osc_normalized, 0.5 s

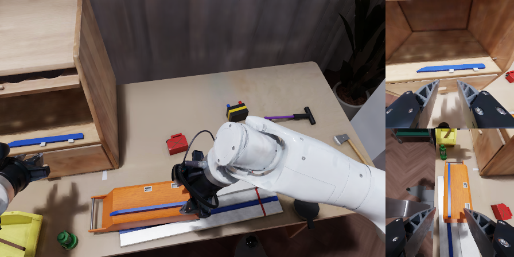R 325 -24 161, 0 48 -87, 100 -2 -1, 59. L 455 328 198, 78 -3 -63, -5 -100 -2, 33. Camera 88 -12 817, 54 -8 -84, -14 -99 0

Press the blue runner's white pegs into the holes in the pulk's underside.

[0.000, 0.000, 0.000, 0.000, 0.000, 0.000, -0.39, 0.037, -0.036, 0.017, -0.041, -0.024, 0.120, 0.20]
